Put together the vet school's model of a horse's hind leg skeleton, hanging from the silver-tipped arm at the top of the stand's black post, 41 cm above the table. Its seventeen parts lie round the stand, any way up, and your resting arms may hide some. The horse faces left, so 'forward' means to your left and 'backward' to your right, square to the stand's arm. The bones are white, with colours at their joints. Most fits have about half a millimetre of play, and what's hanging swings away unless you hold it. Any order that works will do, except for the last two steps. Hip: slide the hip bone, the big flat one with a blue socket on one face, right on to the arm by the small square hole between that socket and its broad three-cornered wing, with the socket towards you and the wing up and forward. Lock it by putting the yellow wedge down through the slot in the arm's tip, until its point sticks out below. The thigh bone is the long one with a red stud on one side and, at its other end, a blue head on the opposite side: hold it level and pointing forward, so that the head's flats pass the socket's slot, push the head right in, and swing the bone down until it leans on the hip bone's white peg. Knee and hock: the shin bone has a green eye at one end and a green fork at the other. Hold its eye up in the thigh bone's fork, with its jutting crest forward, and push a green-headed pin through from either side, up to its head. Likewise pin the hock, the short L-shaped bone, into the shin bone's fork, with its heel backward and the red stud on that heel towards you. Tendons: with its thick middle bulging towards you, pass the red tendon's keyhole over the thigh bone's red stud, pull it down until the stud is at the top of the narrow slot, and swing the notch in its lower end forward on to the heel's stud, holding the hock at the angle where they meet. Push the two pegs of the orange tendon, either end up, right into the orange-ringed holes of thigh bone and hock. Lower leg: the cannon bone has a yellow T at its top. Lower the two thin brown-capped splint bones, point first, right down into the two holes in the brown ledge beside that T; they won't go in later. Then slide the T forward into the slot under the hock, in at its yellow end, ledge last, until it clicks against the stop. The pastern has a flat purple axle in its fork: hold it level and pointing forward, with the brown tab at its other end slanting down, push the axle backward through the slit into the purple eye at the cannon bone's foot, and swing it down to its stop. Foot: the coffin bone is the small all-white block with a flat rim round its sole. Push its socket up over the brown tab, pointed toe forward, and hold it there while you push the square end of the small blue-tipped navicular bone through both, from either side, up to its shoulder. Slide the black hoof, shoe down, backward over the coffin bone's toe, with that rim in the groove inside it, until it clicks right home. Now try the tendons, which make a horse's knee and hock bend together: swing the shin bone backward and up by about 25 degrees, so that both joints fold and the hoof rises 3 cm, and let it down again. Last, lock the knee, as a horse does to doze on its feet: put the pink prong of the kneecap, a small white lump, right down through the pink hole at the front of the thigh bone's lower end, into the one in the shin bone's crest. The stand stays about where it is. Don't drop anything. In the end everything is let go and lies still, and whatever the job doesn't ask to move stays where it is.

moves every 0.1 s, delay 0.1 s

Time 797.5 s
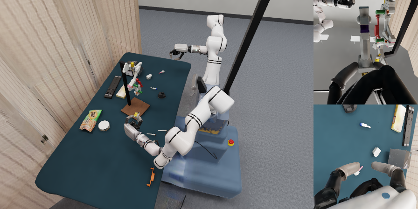C550 R531704541446582482416447512021e602634551 L468708403521464591404508526024e518653336

hold
hold
R487506496501494500500
R474512492502488499500
R462513478503483498500
